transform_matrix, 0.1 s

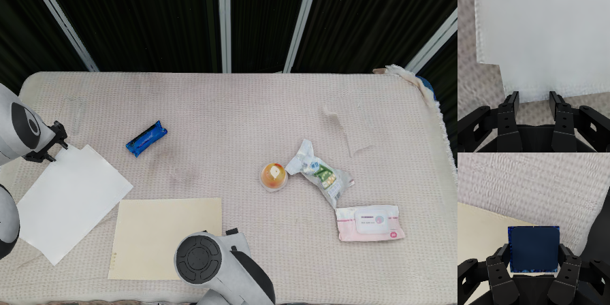R 271 27 71, 3 0 -100, -94 -34 -3, 59. L 564 527 18, -1 0 -100, -85 52 1, 40. Camera 237 -20 870, 38 2 -92, 6 -100 0
right matrix: 0.344 -0.938 0.029 0.271 -0.939 -0.344 0.000 0.027 0.010 -0.028 -1.000 0.071; gripper: 0.059
left matrix: -0.524 -0.851 -0.014 0.564 -0.852 0.524 0.004 0.527 0.003 0.014 -1.000 0.018; gripper: 0.040

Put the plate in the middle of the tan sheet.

right matrix: 0.237 -0.972 0.000 0.289 -0.972 -0.237 0.000 0.081 0.000 0.000 -1.000 0.056; gripper: 0.044
left matrix: -0.525 -0.851 -0.016 0.564 -0.851 0.525 0.004 0.527 0.004 0.016 -1.000 0.007
